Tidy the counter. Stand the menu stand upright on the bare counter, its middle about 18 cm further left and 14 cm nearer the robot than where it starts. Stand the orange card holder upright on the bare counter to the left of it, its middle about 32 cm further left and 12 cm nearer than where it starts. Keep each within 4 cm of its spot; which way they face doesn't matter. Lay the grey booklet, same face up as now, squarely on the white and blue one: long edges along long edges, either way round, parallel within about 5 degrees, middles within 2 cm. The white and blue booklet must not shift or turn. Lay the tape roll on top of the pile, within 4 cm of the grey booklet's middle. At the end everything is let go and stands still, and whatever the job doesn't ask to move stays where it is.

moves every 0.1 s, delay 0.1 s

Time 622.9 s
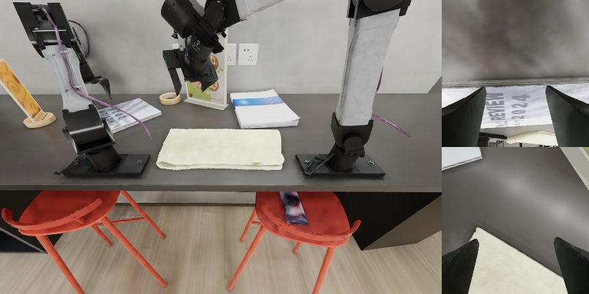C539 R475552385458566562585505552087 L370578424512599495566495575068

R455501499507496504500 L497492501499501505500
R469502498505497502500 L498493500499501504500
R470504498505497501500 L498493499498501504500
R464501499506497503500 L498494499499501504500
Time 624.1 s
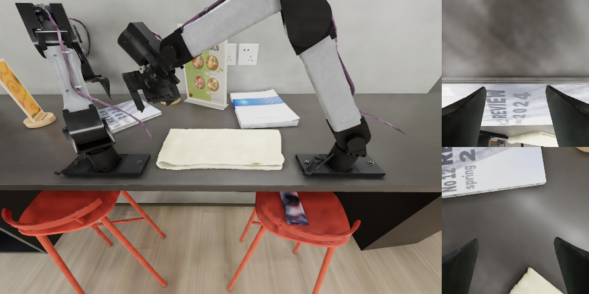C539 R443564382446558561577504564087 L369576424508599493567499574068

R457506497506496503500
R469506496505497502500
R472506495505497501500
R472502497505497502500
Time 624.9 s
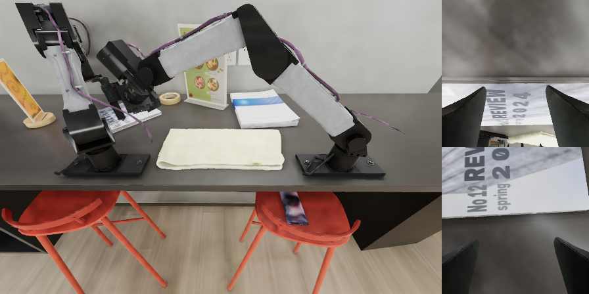C539 R425571381440553560572502569087 L369576424508599493567499574068

R486499496503499501500
R487499497503499501500
R488500497
R488502497
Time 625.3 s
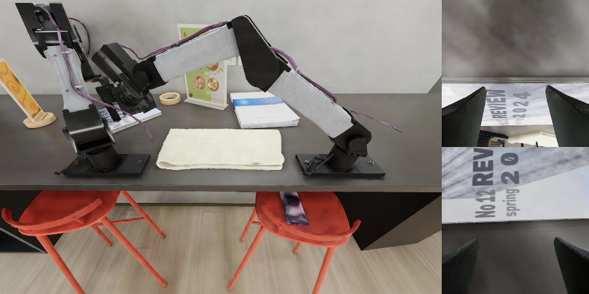C539 R422571380439551560571502571087 L369576424508599493567499574068

R491501497
R494500497
R496498497
R496497498
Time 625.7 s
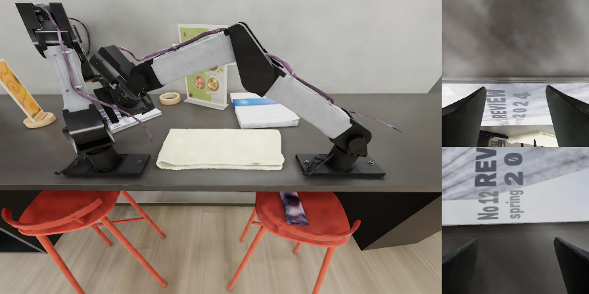C539 R420573380439552560571502571087 L369576424508599493567499574068

R496497498
R496497498
R497498498
hold
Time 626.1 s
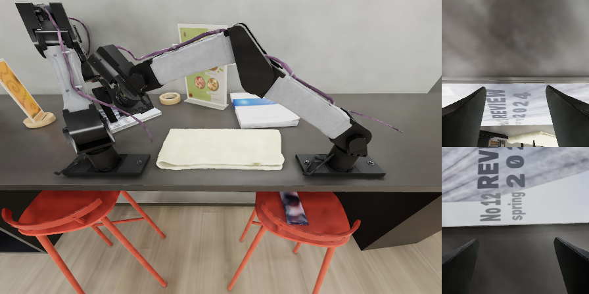C539 R419572380438550560571502571087 L369576424508599493567499574068

hold
hold
hold
hold
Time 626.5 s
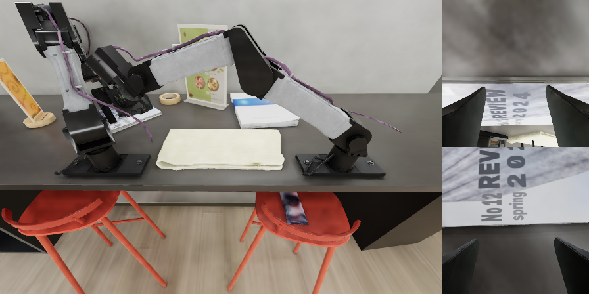C539 R419572379439550561571501571087 L369576424508599493567499574068

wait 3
R501504502 L501504499
R502508504 L502508497499500499500
R504518507500499500500 L505516493497500496500
R508530511 L507523490495501494500
R511536509499499497500 L507527490495501494500
R510531510 L507529490495501494500
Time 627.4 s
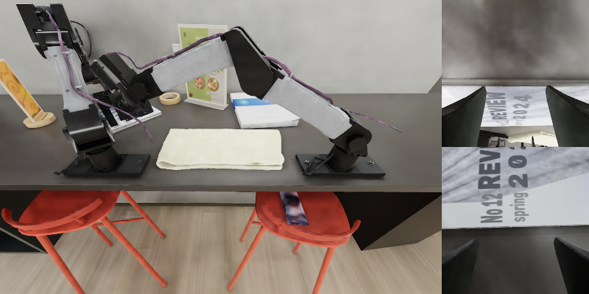C539 R418576380437548561570502571087 L370579423510599491567500574068

R507526508 L505524492496501496500
R506525504499498498500 L504518493498501497500
R506523502499498497500 L503512494
R507523501498498496500 L503508494498501497500
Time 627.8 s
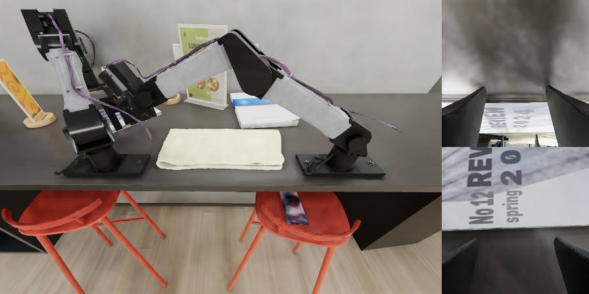C539 R419579382437546562571502571087 L371585423512599489567500574068

R506519501498499497500 L507508491498501497500
R506516501498499497500 L509508488497501497500
R506515501498499497500 L515509483496502496500
R506514501498499498500 L518509479496502495500
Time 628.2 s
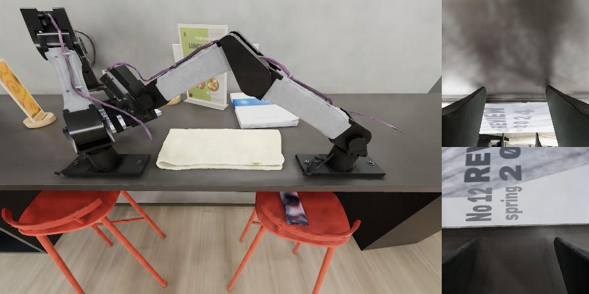C539 R419582382437547562571501571087 L371585422513599489567499574068

R506514502498499498500 L521510478495503495500
R505511502 L523510476495504494500
R503506502 L527512473493503492500
R503506501 L530512471492503491500
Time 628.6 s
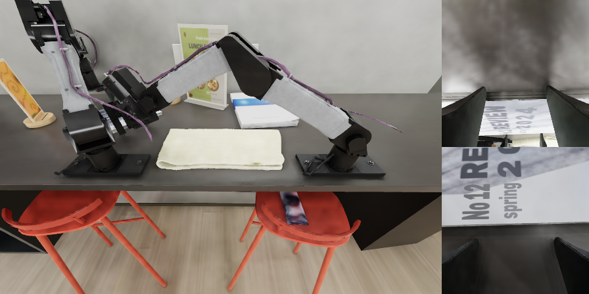C539 R420584382437548561570501571087 L373585419511599491569499572068

R503505503 L531512472491505490500
R504504505 L532513472491507489500
R504501511500502500500 L535513472490513486500
R505499516500504501500 L540512472489520483500
